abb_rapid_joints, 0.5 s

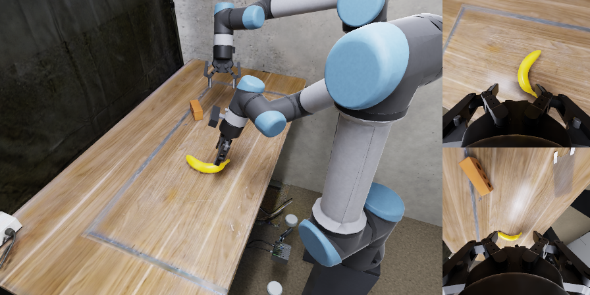R joints -193 -73 91 -94 -69 57, 578 -149 207, -13 40 -91, -95 -30 1, 85. L joints -220 -85 129 -142 -70 -56, 485 126 99, 31 18 -93, 30 -95 -8, 85. Camera 191 826 790, 28 -70 -65, -93 -37 0
T_ROB_R: MoveAbsJ [-192.7,-72.9,90.6,-94.2,-68.6,57.3], vmax, fine, tool0;
T_ROB_R: g_MoveTo 84.8;
T_ROB_L: MoveAbsJ [-220.3,-84.6,129.1,-142.3,-70.1,-55.6], vmax, fine, tool0;
T_ROB_L: g_MoveTo 85.0;

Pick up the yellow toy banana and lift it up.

T_ROB_R: g_MoveTo 85.0;
T_ROB_L: MoveAbsJ [-223.0,-78.9,131.5,-151.7,-66.7,-67.8], vmax, fine, tool0;
